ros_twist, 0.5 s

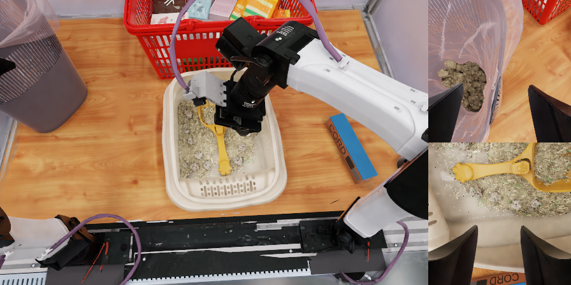R 246 -71 156, 0 34 -94, 100 -8 -2, 47. L 339 404 311, 76 -47 -45, -57 -82 -11, 77. Camera -34 5 717, 38 -2 -92, -5 -100 0

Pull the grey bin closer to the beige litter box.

right_twist: {linear: {x: -0.021, y: 0.000, z: -0.084}, angular: {x: -0.21, y: 0.03, z: 0.01}}
right_gripper: {position: 0.046}
left_twist: {linear: {x: 0.000, y: 0.003, z: -0.011}, angular: {x: 0.00, y: 0.00, z: 0.00}}
left_gripper: {position: 0.077}
